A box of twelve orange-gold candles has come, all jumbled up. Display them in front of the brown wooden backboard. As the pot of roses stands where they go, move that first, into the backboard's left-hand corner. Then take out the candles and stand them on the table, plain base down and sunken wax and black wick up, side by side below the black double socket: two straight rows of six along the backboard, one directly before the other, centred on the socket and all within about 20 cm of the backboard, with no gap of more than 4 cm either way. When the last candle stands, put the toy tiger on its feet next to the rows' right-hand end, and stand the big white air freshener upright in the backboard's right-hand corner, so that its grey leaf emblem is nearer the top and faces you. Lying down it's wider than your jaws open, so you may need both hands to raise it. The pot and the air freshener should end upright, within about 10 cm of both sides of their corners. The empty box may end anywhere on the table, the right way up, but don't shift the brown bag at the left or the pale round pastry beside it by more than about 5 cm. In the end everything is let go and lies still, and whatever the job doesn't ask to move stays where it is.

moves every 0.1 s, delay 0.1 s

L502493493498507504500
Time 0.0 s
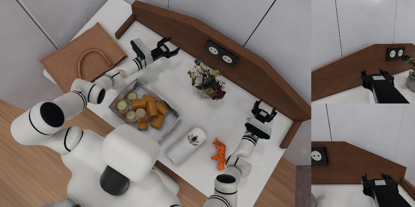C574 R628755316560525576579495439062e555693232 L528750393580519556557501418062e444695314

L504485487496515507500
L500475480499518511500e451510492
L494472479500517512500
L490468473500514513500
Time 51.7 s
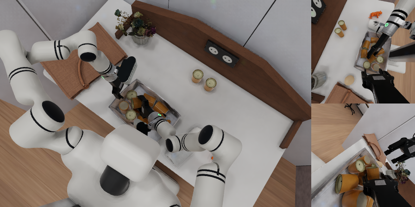C574 R484761324456562565506430571059e543661267 L469743333520598492461500408060e401655334

R501502499
R501502499
R500502499493499497500
R500503499487498494500
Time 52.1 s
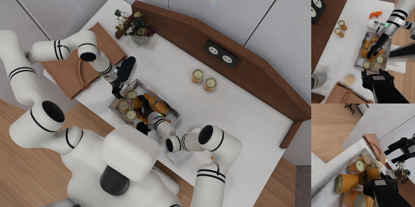C574 R484761324457565563506433574059e542658268 L469743333520598492461500408060e401655334

R501502499484496492500
R502500501485497491500
R502498503486497492500
R499497503486496493500
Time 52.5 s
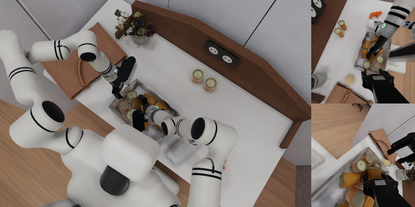C574 R484763323461580546497449586060e536650271 L469743333520598492461500408060e401655334

R502499503485497492500
R502499503485498492500
R498503501488498494500
R497507501490498495500
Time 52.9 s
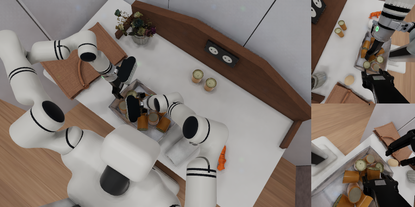C574 R484762325469592525489470595060e530649272 L469743333520598492461500408060e401655334

R496507498494499498477
R496504498498500500477
R499501498499500500485
R499500499500500500487
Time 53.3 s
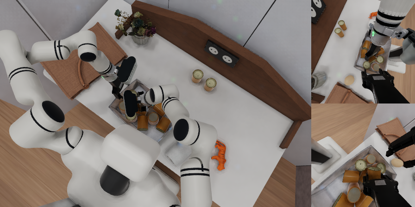C574 R483764325471594520487476596051e526653272 L469743333520598492461500408060e401655334

R499500499500500500487
R500500499500500500487
hold
hold
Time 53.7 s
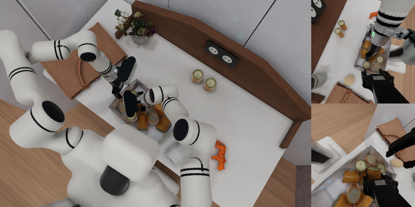C574 R483764325471593520487475596051e526652272 L469743333520598492461500408060e399655333

R501489499 L502498500497495494500
R501477499 L503497500494490488500
R509472506500502502490 L501498499493487487500
R518473511501504505490 L502498496492487487500
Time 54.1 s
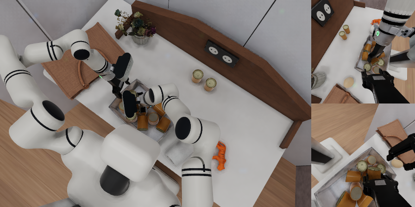C574 R483759323470594519487477596051e529649272 L471742333531594489469500405060e394656329

R528485509501508510490 L505497494492488487500
R531495508501512514490 L506497493492487487500
R534500504501515514490 L508497491493487486500
R534500502501516514490 L509497490493487486500
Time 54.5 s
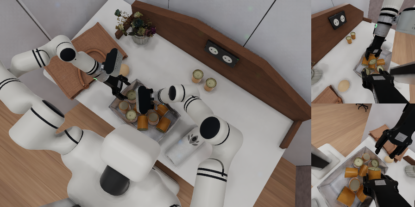C574 R492754325459588524500474597051e544648269 L473741331550585487484494401060e385659319

R531498498502516514490 L510496488492487486500
R531497497503517514490 L511495487492487486500
R526494492503517513490 L512496487493487486500
R524493491503517512490 L513495487493487486500
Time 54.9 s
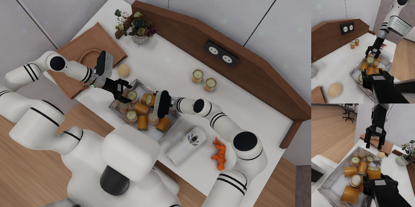C574 R503753323449576539529472592051e564655256 L478739327570571490501485401060e379667304

R518491489504516512490 L514494487493487486500
R516491489505517511490 L514494488493487486500
R512490488505517511490 L515494488493486485500
R510488488506516511490 L515494489494486485500
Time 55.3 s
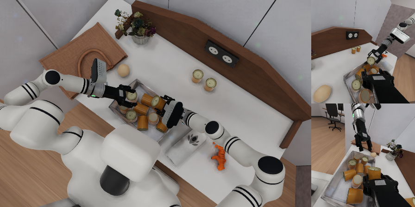C574 R507748318447564556552472581051e576661240 L483737322583555498514474404060e379675288

R511482492504512507490 L515494488494486486500
R511480496501507504490 L514494490494488487500
R510480502501504501490 L510495493495491491500
R507491502 L510495494496491491500
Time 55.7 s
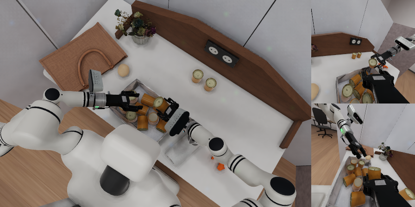C574 R509741316450558564562473573051e580663230 L487735318590542507523466409060e382681273

R503497501 L512494493497491489500
R502499501 L512495493495492490500
R502499501 L510496495496493492500
R502500502 L508496496498495494500
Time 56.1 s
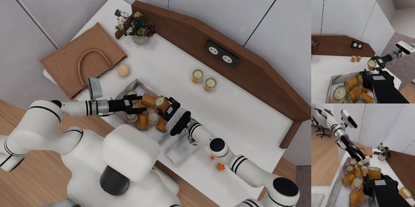C574 R510740316450558565563473573051e581662230 L491733315594531516528458414060e388685262

R502500502 L507496496498495494500
R502500501 L507495496498495494500
L507496496497495494500
L507496497498496495500
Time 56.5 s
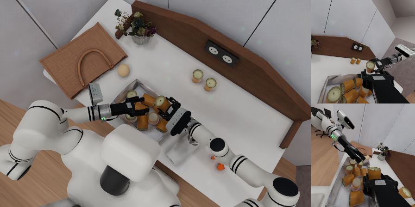C574 R511740316451558565563473573051e581662230 L494732314595524522531454417060e393686255

L505497498499498497500
L502498499
hold
hold
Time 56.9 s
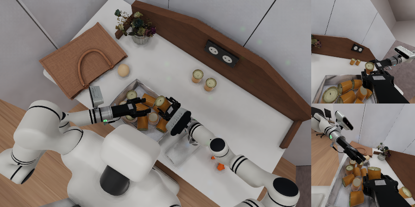C574 R511740316451558565563473573051e581662230 L495732313595522523531452418060e395687254

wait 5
L509503504498502502500
L518506508496504504500
L523505508498504503500
L522504505500502502500
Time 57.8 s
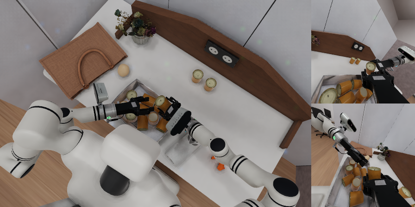C574 R511740316451558565563473572051e581662230 L499733315594526520531449420060e394689258

L520504503
L520503504
L518504504e504508515
L517504503e503507516
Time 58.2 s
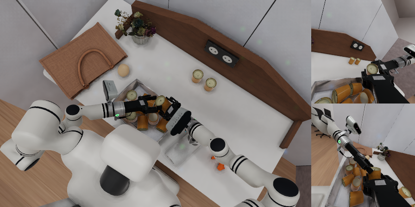C574 R511740316451558565563473572051e581662230 L508736317594527520531450419060e396693264

L510502501500501500477
L503500500500501500477
L500500500500500500485
L500500499500500500486
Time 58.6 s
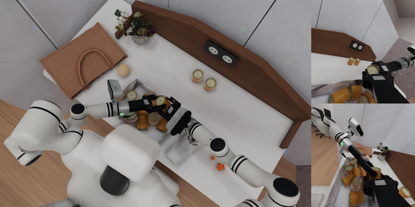C574 R511740316451558565563473572051e581662230 L510736317594527519531450419051e397694267

L501500499500500500486
L501500500500500500486
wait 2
R500500500500500500514
R500500500500500500512
R500500500500500500509
hold
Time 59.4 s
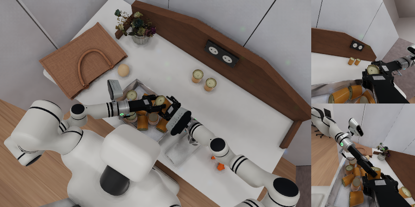C574 R511740316451558565563473572060e581661230 L510736317594527519531450419051e397694267

hold
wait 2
R506492492
R513485483
R517485481499498499500 L490498500
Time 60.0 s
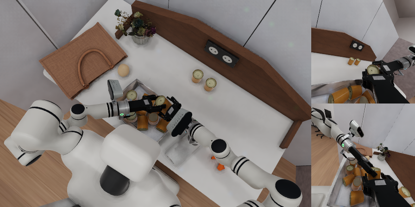C574 R512738314450558565563473573061e582659229 L510736317594527519531450419051e396694267

R517488483497497497500 L481497501
R512496486493493495500 L491505514503500505490
R506503488491490493500 L507511526506500509490
R504502495494492494500 L512507523507500507490
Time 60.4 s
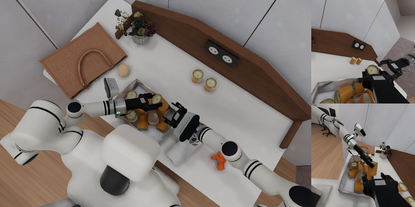C574 R516735307448564556557477579061e585650227 L507737321593531520534452419051e394693270

R499504498495493495495 L514506522507500507490
R498511496493492495495 L516510525506500509490
R494512496493491495500 L519508530509501509490
R494508497496494497500 L513504521509502507490
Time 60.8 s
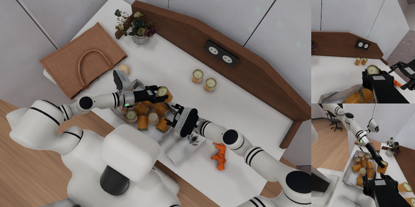C574 R517739305448574543545482587056e582642236 L515742332588540524540463416051e395694287

R491510498496494497500 L516499514507503503490e515508512
R494509498496496498500 L509505513503500504490e517511498
R491510500496494497500 L511509523503499507490
R490514499494492496500 L515511529504498508490
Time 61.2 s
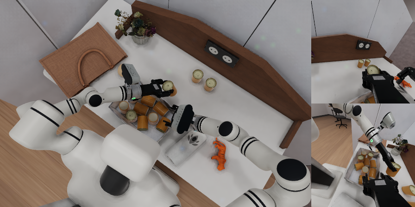C574 R515743304448578535539485591056e578641243 L519745339585545526542472413051e402697292

R490511499495493497500 L515505520503500505490
R488512500495494497500 L515505519503500505490
R488515501493492496500 L516509527503499507490
R484516502493490496500 L521508530504499507490
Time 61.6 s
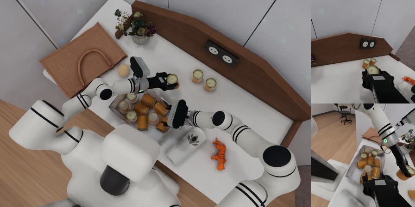C574 R512747305449582525531490595056e572642250 L524747347581551529544479413051e412701294

R487511501495494497500 L516505520503500505490
R490511499495494497500 L515506519502500506490e520497523
R493512501494492496500 L516510526502500508490e524494529
R491513502493491495500 L519509532505501509490
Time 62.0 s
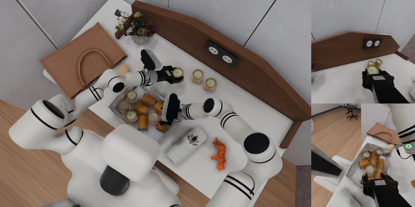C574 R509752306452587512520497598056e563646259 L532752358575558531547487412051e424702302

R491509500495493497500 L514505523503500506490
R493504499498496499500 L513507519502500507490
R497501498 L512512520502500508490
L513510520502500508490e524486523
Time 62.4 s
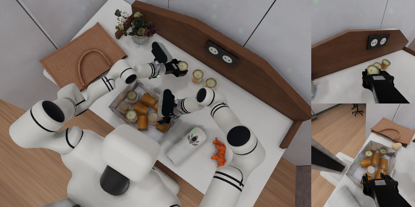C574 R507755307454589506514501599056e557649263 L537755366569564534547495412051e433699309

L511507516501500507490e520486521
L506503514502501505490
L502506508
L500509505
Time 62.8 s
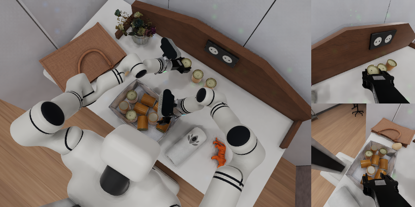C574 R507755306454589505514501599056e557649263 L541759371564568534547500412051e441695316

L500509503
L501507502
L501507502
L500507502
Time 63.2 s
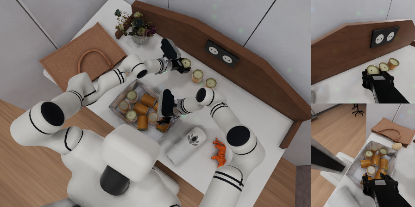C574 R507755306454589505514501599056e557649263 L541762371564569534548500412051e443694316

L500507502e500496506
L500505502e499495507
L499501504
L499499504
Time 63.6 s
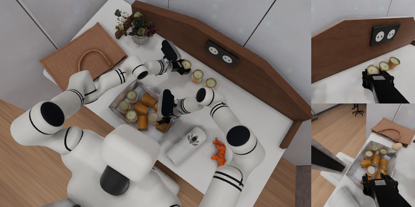C574 R507755306454589505514501599056e557649263 L542764371564569534547499412051e443693317

L499499503
L498499503
L498499503
L499500503
L498500502
L498499502
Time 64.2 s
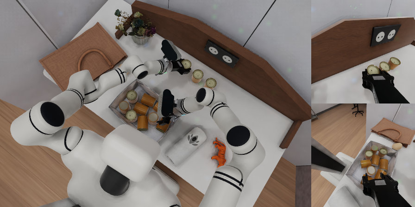C574 R507755306454589505514501599056e557649263 L542764371564569534547499412051e443693318

L499499502
L498500503
L498500503
L498500503
L499500502
L499500503
L499499502
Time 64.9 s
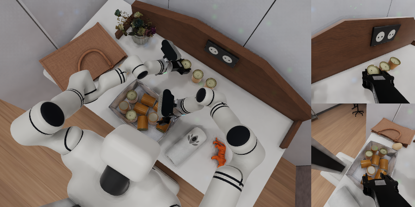C574 R507755306454589505514501599056e557649263 L542764371564569534547499412051e443693318

L499499502
L499499502
L498500502
L498500502
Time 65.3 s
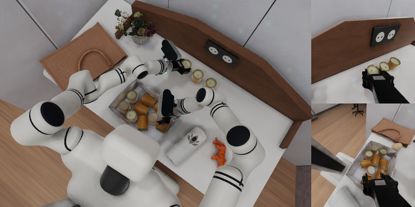C574 R507755306454589505514501599056e556650263 L542764371564569534547500412051e443693318

L498500502
L499500502
L498500502
L498500502
L499500502
L499500502
R496510500 L498505502501500499490
R491519499 L499510502
R488523498 L498513501
R489522499 L499510501
R490521500 L500507501
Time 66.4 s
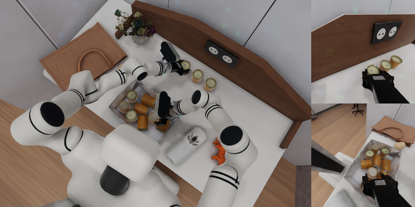C574 R503762307454589505514501599056e553655264 L541768372565568535547500412051e444693317

R490519499 L499507501
R491518499 L500504502
R492517500 L498503501
R495510499500500500481 L497503500500500500514
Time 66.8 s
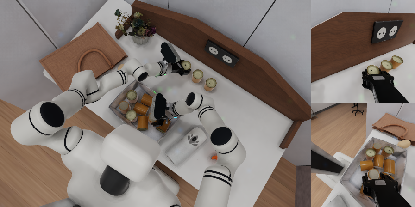C574 R500769307454589506514501599056e549661264 L542769372566567535547500412051e445693317

R497503498500500500481 L497503500500499500510
R500500500500500500488 L496503501500499501507
R501500500500500500490 L498502501e498498503
R500500501500500500490 L498501501
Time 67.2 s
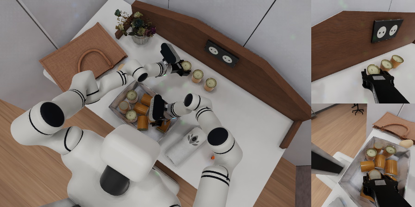C574 R499770307454589505514501599048e548663264 L542770371565567535548500412060e445693317

R500500501500500500490 L498500503
L498500503
L498500502
R503490504 L494495500
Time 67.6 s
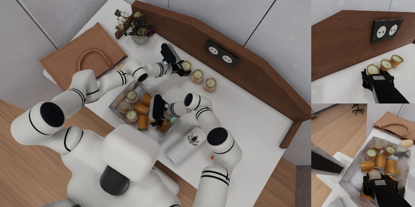C574 R499770307454589505514502599048e548662264 L542770372565567535547500412060e444693317

R505479508 L490489497
R508473512504502503490 L484483496
R509472512507503507490 L480479494
R511474509509505511490 L480479494496498499500
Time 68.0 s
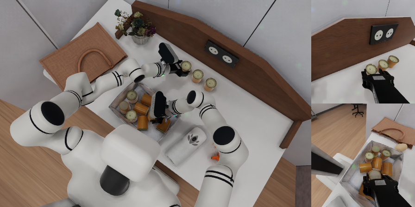C574 R499761309449586509514498599048e554658262 L538763368566567535547499412060e438694317

R512476509510507513490 L481482495490497497500
R514478505510507513490 L484485496486496495500
R514479504510507513490 L485487497484495495500
R514479503510508514490 L486489495482495495500
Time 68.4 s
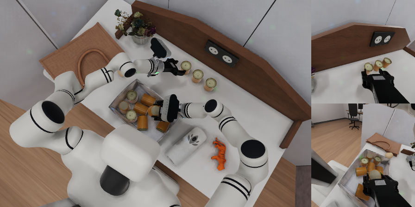C574 R502750312436572526522485596048e568660251 L533756365568569524551479416060e429694318

R515479502510508514490 L486489494483495495500
R515479500510507514490 L486490493483495494500
R514478499509507514490 L486491491482495494500
R512478499509506515490 L484491491482495495500
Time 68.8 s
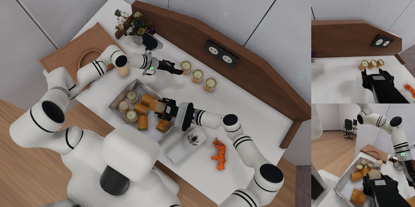C574 R506740313426552542534474591048e575668236 L529751360573567511553454429060e424691320

R512478499509506515490 L484492490482495495500
R511480499509506515490 L484492489482495495500
R509478498510506515490 L484493488482495495500
R508478499509506515490 L484492487482495494500
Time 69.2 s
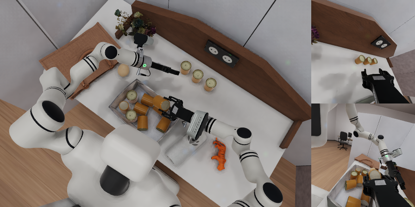C574 R510731314422532553544468584048e575676227 L524748356577564499553436444060e421691320

R507478500509505515490 L484493486482495494500
R504487500505503509490 L484493486482495495500
R500497499501501503490 L484493486482495495500
L484493485482494495500
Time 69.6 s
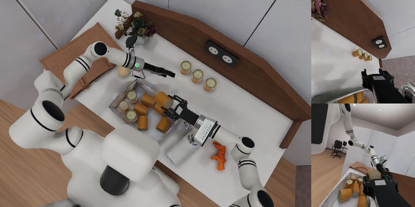C574 R513725314421515560553467578048e572683222 L518743348583554487549418470060e416692317

L484494485482494495500
L485493483482495494500
L485493483482495494500
L485493483482495494500
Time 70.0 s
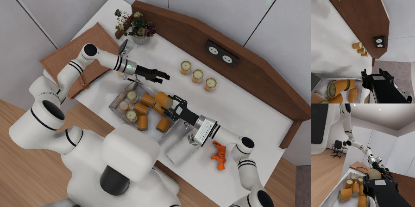C574 R513725314421515560553467578048e572683222 L513740342587545481545411493060e413693313

L485493483481495494500
L485493483481495494500
L485493483482495494500
L485493483482495494500
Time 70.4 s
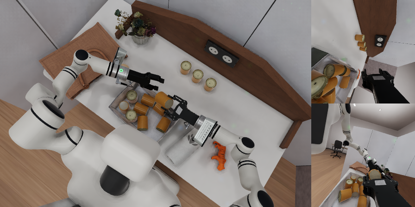C574 R513724314421515560553466578048e572683222 L508736335592532476537409520060e410695308

L485493483481495494500
L485492483481495494500
L485492484482494494500
L490496491490496497500
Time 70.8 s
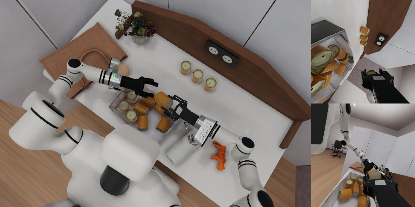C574 R513724314421515560553466578048e572683222 L502732327596516476526417549060e407697301

L492497492491497497500
L492494491489497496500
L491496491488497497500
L494498495493498498500
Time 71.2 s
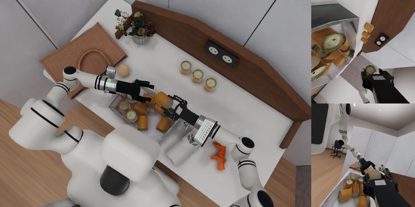C574 R513724314421515560553466578048e572683222 L499730324597509478521424561060e405698297

L495499495495498498500
L495498495494498498500
L494498495493498498500
L494498495494498498500
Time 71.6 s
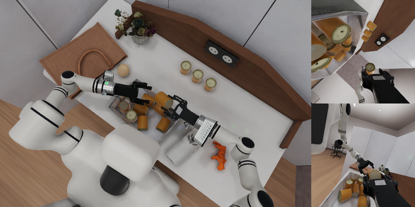C574 R513724314421515560553466578048e572683222 L497729322598505480518427566060e405698294

L495498495494498498500
L495498495494499498500
L497499497496499499500
L498501499
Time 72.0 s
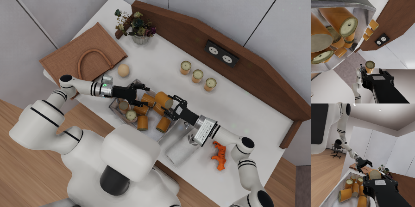C574 R513724314421515560553466578048e572683222 L496728320598501481515433573060e404699292

hold
hold
hold
L509502499
L519503498499498501500
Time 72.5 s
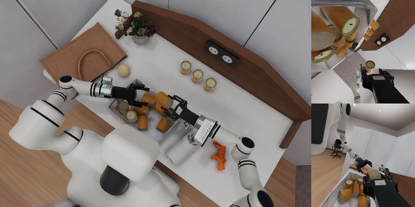C574 R513724314421515560553466578048e572683222 L496728320598501482514433573060e405699291

L523501497
L519500497
L511500498
L510500498
